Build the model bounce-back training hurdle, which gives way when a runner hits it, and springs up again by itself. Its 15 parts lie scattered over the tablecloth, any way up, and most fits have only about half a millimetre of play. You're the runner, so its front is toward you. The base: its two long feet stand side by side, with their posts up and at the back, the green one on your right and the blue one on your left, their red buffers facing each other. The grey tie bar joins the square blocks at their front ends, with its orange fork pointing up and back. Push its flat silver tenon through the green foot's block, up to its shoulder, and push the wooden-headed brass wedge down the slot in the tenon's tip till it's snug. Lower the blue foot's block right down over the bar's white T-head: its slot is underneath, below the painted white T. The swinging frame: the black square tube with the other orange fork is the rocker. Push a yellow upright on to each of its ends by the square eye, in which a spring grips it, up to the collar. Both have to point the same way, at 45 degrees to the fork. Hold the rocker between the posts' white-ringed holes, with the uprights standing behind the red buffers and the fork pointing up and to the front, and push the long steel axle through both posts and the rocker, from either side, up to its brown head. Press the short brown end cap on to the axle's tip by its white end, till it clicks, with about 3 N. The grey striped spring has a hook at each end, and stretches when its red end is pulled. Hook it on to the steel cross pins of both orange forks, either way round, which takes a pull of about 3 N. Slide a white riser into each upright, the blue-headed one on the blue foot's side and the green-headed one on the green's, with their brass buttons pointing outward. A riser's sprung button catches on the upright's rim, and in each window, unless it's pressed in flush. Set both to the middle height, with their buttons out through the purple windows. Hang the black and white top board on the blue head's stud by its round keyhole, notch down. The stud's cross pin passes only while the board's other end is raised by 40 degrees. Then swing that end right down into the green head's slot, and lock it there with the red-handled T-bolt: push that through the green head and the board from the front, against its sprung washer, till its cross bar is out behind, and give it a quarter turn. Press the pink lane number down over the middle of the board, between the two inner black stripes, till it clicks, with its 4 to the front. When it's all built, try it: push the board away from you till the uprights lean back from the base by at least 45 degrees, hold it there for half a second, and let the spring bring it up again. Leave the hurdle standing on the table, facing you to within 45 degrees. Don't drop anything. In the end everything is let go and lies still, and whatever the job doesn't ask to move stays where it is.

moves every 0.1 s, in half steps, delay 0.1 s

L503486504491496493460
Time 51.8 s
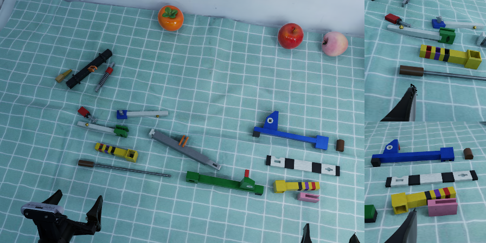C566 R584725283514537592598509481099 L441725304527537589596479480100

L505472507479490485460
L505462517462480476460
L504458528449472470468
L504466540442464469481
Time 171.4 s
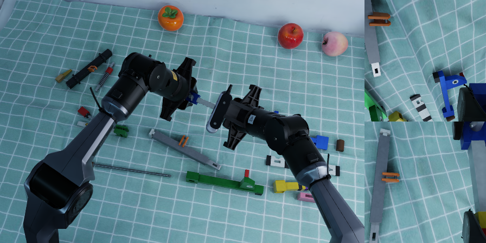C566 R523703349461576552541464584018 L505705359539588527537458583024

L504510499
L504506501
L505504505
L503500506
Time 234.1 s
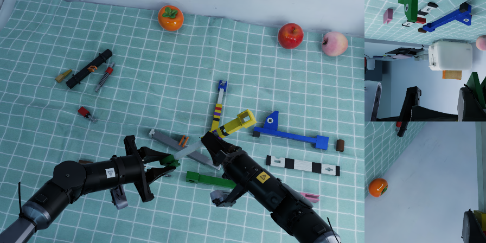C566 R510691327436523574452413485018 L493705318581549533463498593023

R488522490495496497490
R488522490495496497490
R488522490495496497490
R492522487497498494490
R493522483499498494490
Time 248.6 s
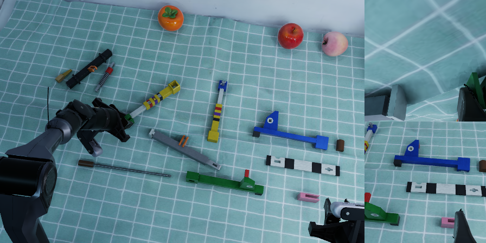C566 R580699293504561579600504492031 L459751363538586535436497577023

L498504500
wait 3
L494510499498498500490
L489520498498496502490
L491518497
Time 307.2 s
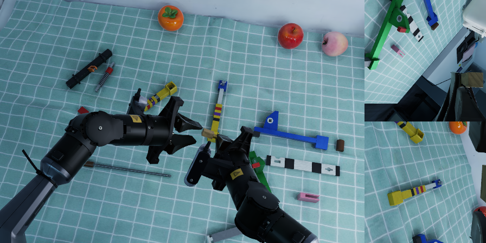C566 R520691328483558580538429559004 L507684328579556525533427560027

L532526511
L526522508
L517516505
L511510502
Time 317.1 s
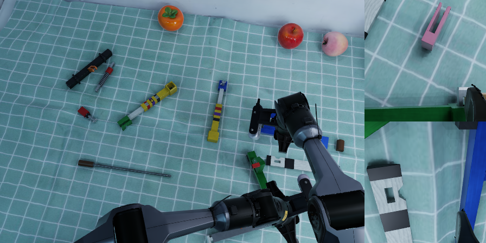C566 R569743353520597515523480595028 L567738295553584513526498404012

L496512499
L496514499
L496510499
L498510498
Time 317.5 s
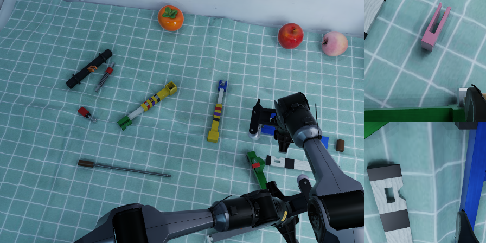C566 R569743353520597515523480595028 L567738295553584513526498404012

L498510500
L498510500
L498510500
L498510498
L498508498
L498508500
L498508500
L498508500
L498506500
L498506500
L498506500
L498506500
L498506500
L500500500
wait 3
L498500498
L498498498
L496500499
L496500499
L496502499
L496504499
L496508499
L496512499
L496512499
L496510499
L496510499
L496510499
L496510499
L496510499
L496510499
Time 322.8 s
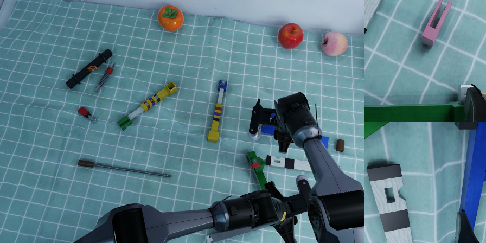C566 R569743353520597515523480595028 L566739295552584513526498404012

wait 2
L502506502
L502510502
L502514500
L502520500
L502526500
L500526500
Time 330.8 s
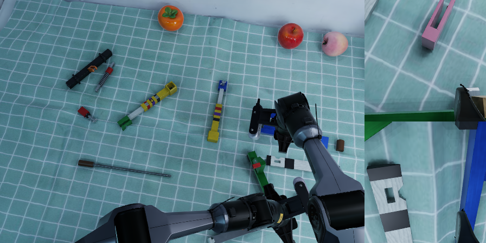C566 R569743353520597515523480595028 L567744296556582514526498404029

L498488502
L498490500
L498490500
L498490502
L500490502
L500490502
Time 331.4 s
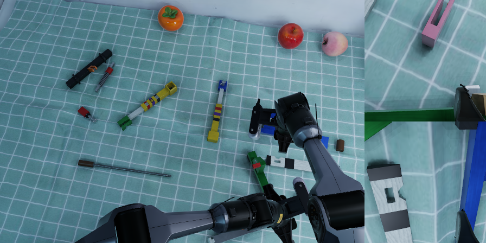C566 R569743353520597515523480595028 L567744296555582513527498404029

L500490502
L500494502
hold
hold
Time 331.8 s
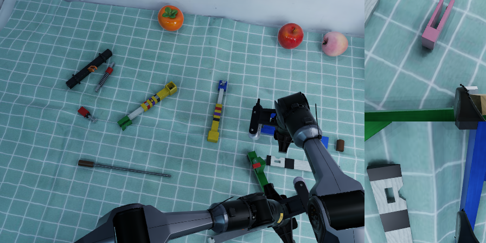C566 R569743353520597515523480595028 L567743296556582513527498404029

hold
R503512504
R505526505
R510540509
R512550510
R510548513
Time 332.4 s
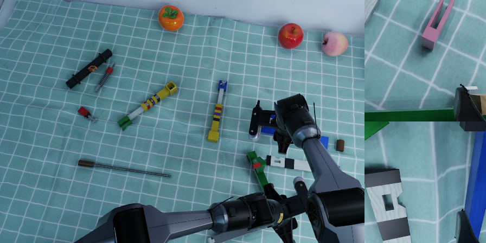C566 R570747353520597514523481595028 L567743296556582513527498404029

R510542513
R508530511
R507520507
R507510505
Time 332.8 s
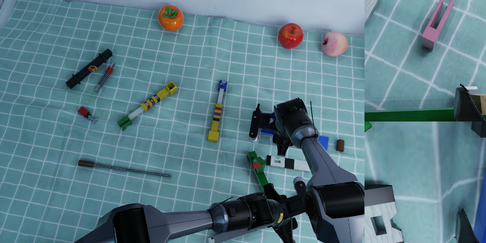C566 R571754354519597514523482596028 L567743296556582513527498404029

R505504503
R505502503
R505500503
R505500503
R505500503
R505500503502500500471
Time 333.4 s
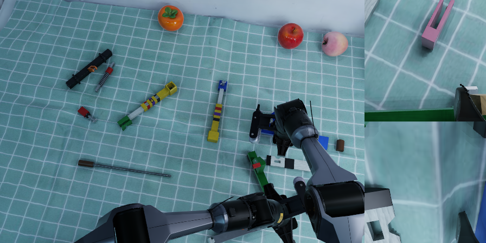C566 R571755355519597514523481595028 L567743296556582513527498404029

R502500502502500500471
R500500502500500500486
R500500500500500500488
R500500500500500500488
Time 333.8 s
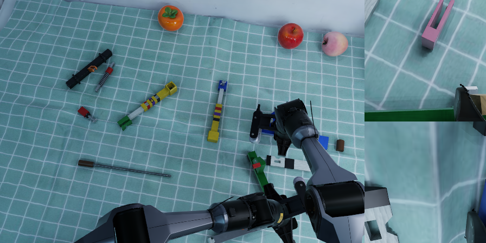C566 R571755355519597515523481595013 L567743296556582513527498404029

R500500500500500500488
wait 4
R500498500 L493488497
R500496500 L487474494
R500496500 L471464497496498503500
L458462501495496505500
L435482523482488511507
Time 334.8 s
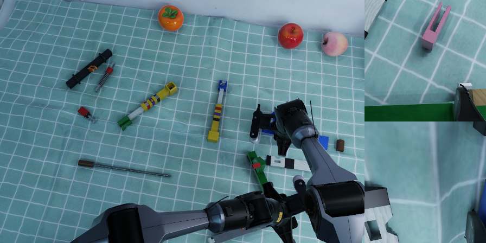C566 R571755355519597515523481595013 L565737295556582513527497404029

L418500546470482515507
L401512567452474514500
L394516572439470510500
R498480500 L399500567431472499500
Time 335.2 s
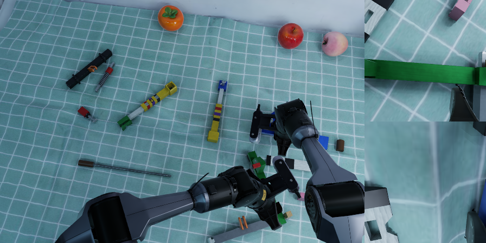C566 R571755355519597515523481595013 L553735303551586504538482410035

R498466500 L408484557429474489500
R491434497504492497490 L424456553431478473500
R483404497510486496490 L435436551435478462500
R470368491519474493490 L445412558443480450500
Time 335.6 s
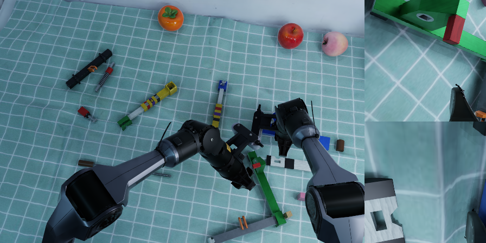C566 R572752354520597514522482596013 L539731316559579481550447432035

R461348484524466488490 L447398561452480443500
R456344469526460484490 L449388561468484440500
R457344458527456481490 L451382563482484440500
R463346445529456479490 L459372545506488448500
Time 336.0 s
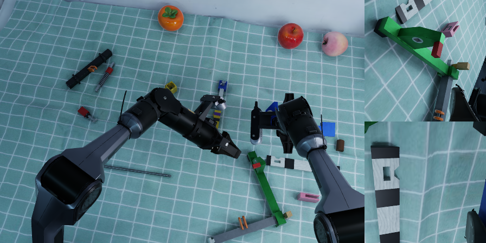C566 R566730351522593528505470595013 L530714329583551476537419454035

R466350441529456479490 L462366526525492457500
R470358430531456479490 L466368505541494467500
R475366421531456481490 L472372488551496476500
R472400413527458481490 L477402485544498483500
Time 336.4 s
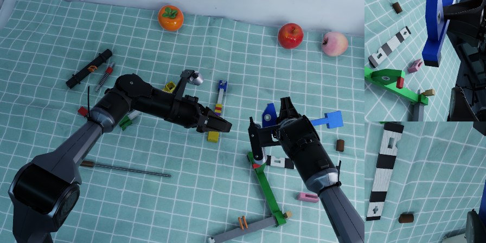C566 R561708340522586547480457588013 L524691334594533488520420443035

R466430412525458482490 L480428491535496488500
R435458440523450478490 L487466496517496495500
R410472470524442474490 L494490501506498499500
R376472498530434471490 L496504503
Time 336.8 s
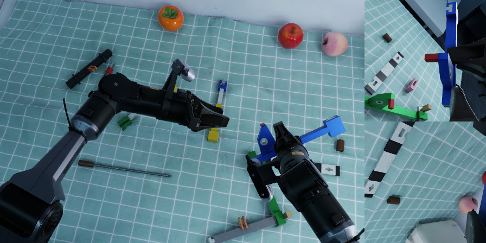C566 R555699326519578559455453576013 L521678332596528495516431429035

R355468507534428470490 L498508502
R349466504534428472490 L498508502
R352470498530432475490 L498508502
R379476491525444480490 L498508502
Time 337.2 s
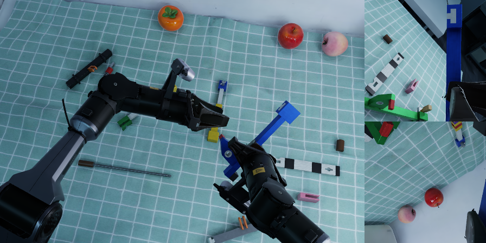C566 R533697325506567574424455547013 L521678332596528495516431429035

R403478489520456485490 L498508502
R440482494515472492490 L500506500
R467482497510484496490 L500504500
R482482501506492501490
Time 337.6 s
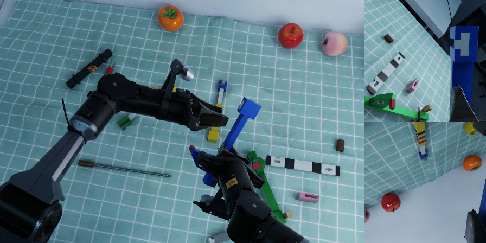C566 R520697323495561579413459526013 L521678333596528495516431429035

R486482500506494501490
R486484502506494501490
R486484502506494501490
R488484502504494501490
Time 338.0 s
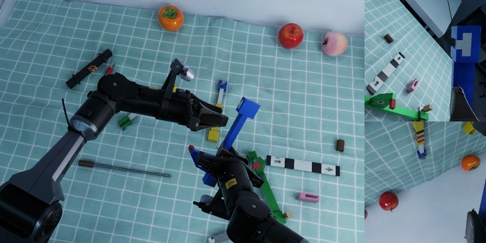C566 R519696323494561579412459525013 L521678333596528495516431429035

R490488500
R492488501
R496492501
R498494500
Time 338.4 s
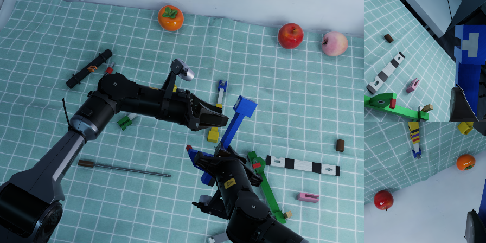C566 R518695323493560580412459522013 L521679333596528495516431429035

hold
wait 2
L514508500500500498500
L528516499499502496500
L538518500
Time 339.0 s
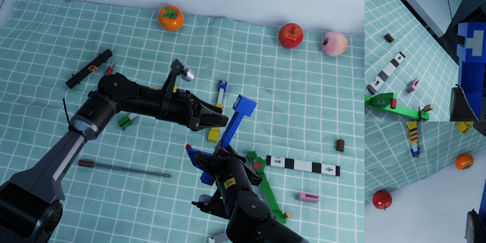C566 R518695323492559580412459522013 L521679333596528495516431429035

L546516499
L540508498
L534502498
L522494498
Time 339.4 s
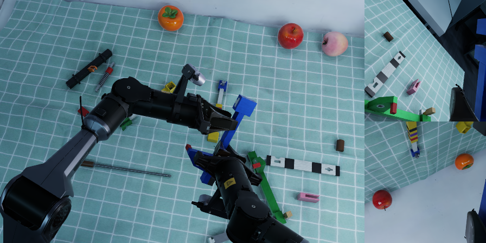C566 R518695323492559580412459522013 L527684333596528494516430430035

L514488500
L510486500
L508486501
L508488501
L508488501
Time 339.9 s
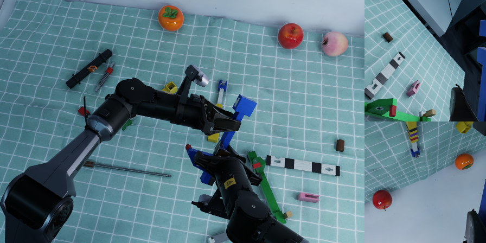C566 R518695323492559580412459522013 L528684333596528494516430430035

L506490499501498496464
L504494499500500498464
L502498502500498500479
L500500502500500500481
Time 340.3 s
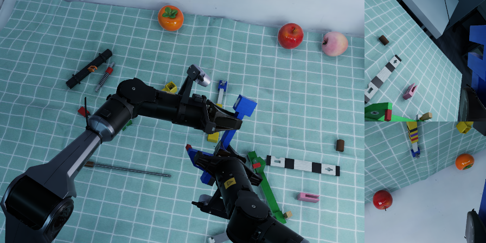C566 R518695323492559580412459522013 L529683332596526494514430430020

L500500502500500500481
L500500502500500500481
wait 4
R500500500500500500514
R498500500500500500512
R498500500500500500508
R502510500 L498492498
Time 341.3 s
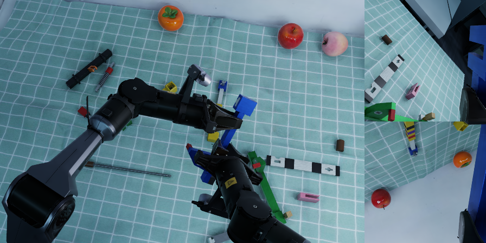C566 R518693323492559581412457522024 L529684333596527494515430430020

R502510500 L497492496
R500510500 L497492496
R502500486 L499492496
R506490473 L499492496
R506480461 L499494496
R509474454 L500494498
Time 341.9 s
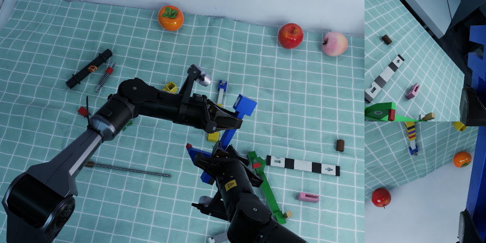C566 R518692321492558581412458521024 L529684333596527494515430430020

R509484466 L500496498
R513498482496504499500 L500496498
R513508492495506497500 L500496498
R513510496495506497500 L500496498
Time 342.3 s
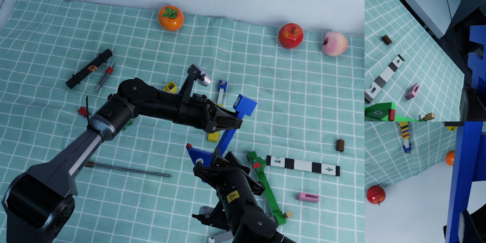C566 R517688316489557581412456519024 L529684333596527494515430430020

R514510498496506499500
R512510498496506499500
R510508498
R508508499
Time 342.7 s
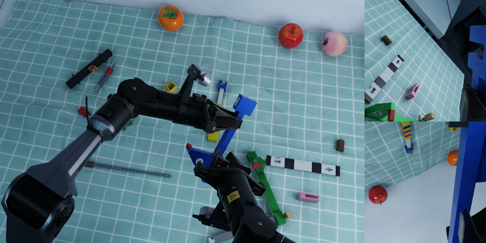C566 R517688316490558581412457520024 L529683333596527494515430430020

R504506499
R502504500
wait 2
R523506502496512511500
R545508505492524524500
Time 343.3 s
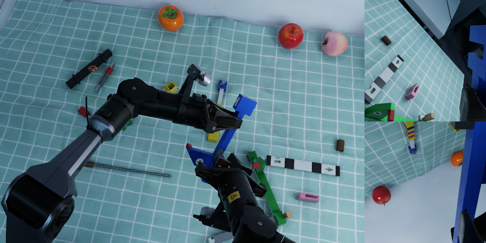C566 R518689316491558581412457521024 L529683333596527494515431430020

R578512504485542543500
R593514501482552554500
R596516494482556562500 L507522481511510508490
R592516491484558565500 L512542462521520515490
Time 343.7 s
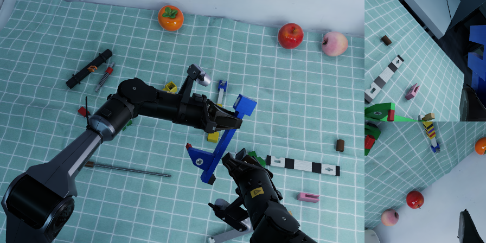C566 R532690316497564577431443545024 L529683333596527494515431429020

R583516487489558567500 L516574435537536526490
R578516483491560566500 L514596415546548535490
R572514480492560566500 L507608408551558538490
R567512479494560566500 L501612409551560538490
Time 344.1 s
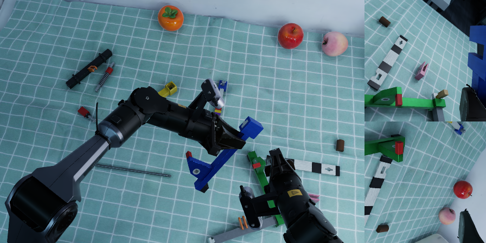C566 R548693314500569572474431567024 L532693322590541483508448415020

R563510476497560567500 L490610414550564536490
R559510474499560567500 L485610421550564534490
R554508473503560566500 L476604429548566533490
R550508472505560566500 L471602434548568533490
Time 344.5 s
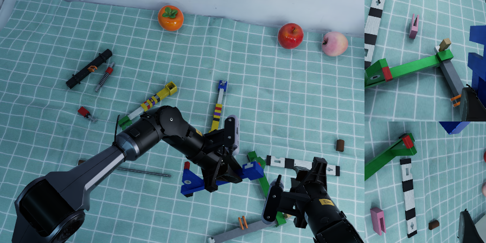C566 R560695309501572569524433570024 L531708307572563470483474405020

R546506472507560566500 L464596439546570531490
R542506473509560565500 L459592446546570531490
R538504474511560567500 L454588455543572529490
R536504474511562567500 L453584461543574529490
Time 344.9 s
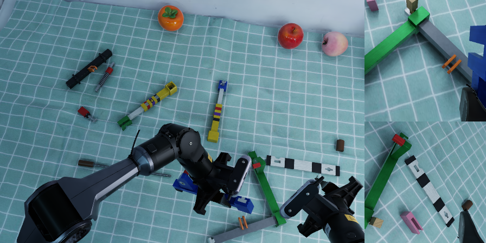C566 R570697303500571570568449552024 L526721297549580465451493413020

R532502474513560565500 L450578468543576529490
R530502475515562565500 L449572474543576529490
R527500477518558562500 L450568482539574528490
R523498480519556558500 L452564490537572528490
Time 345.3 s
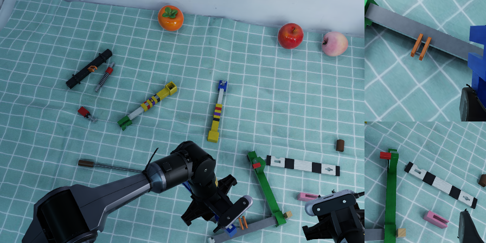C566 R576699296501568574595477520024 L519731290525592470421502439020

R518496487518544546500 L461564498528556524490
R515494493514534536500 L468566503521542519490
R510494500511520520500 L479560507514526512490
R505492505508510511500 L487552510510516509490
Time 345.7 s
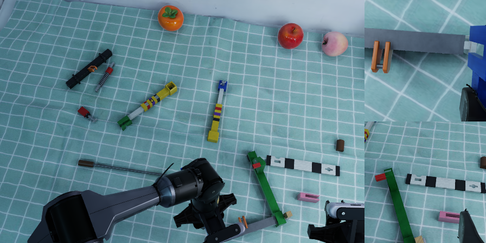C566 R579700293503563577600501496024 L514739288508597477407499464020

R503492506507504503500 L494536511509510505490
R505492507506502499500 L493524509507506505490
R505492507 L493518509505506505490
R505492507 L491516508505506505490
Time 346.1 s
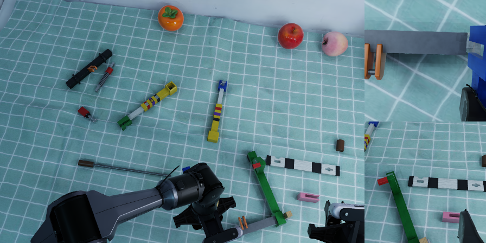C566 R579700293503563578600504494024 L514742289508597479406500467020

R503494506 L491516508505506505490
R501498504 L491516510505506505490
L495512507503504506490
L497508505
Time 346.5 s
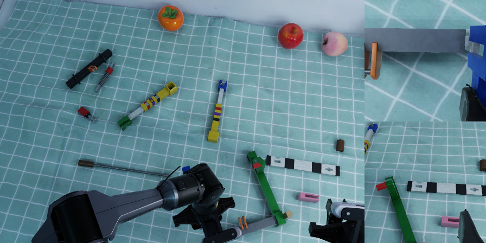C566 R580699293503561579600504493024 L513743289506598480405499468020

hold
hold
hold
hold
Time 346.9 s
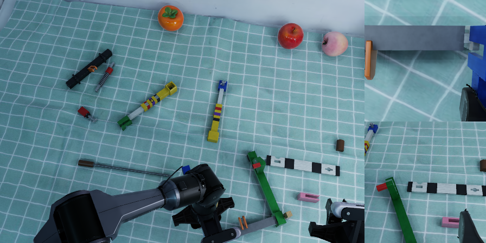C566 R580699293503561579600505493024 L512744290504598480405498469020

hold
L505500495
L507504491
L507504491
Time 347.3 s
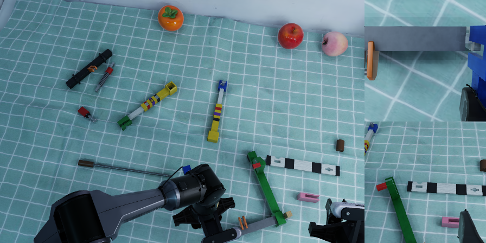C566 R580699293503561579600504493024 L513744289505598481405498470020

L505504493
hold
hold
hold
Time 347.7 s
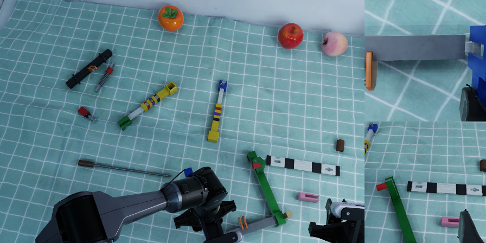C566 R580699293503561579600504493024 L513745288504598480404498471020

hold
hold
hold
hold
L500504502
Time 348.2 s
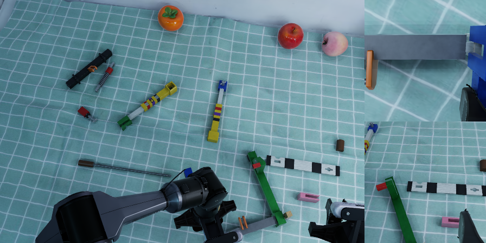C566 R580699293503561579600504493024 L513745288504598480405498470020

L501508504
L500508502
L498506502
L496506501
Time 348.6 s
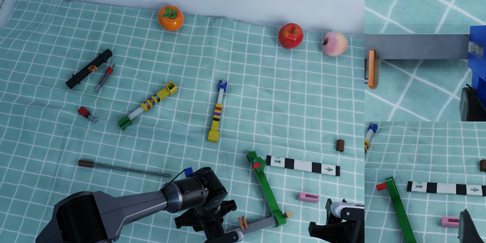C566 R580699293503561579600504493024 L514745288504598481405498470020

L496506501
L496504501
L496506501
L496506501
L496504501
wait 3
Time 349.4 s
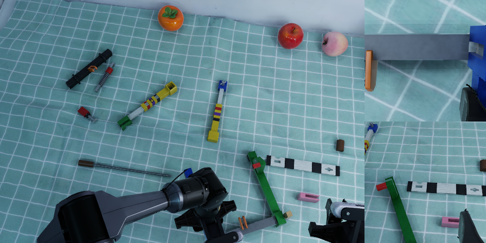C566 R580699293503561579600504493024 L513746288504598480405498470020

hold
L500504500
L500510500
L502512500
L500514500
